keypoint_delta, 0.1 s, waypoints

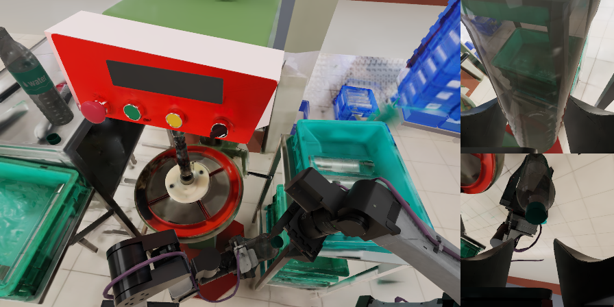R 139 558 186, -26 95 17, 71 31 -64, 55. L 99 755 228, 91 15 40, 35 25 -90, 65. Camera 805, 2 77 64, 100 -3 0

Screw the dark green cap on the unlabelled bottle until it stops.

R500503496496502494512502498 L509491499493476513527496443
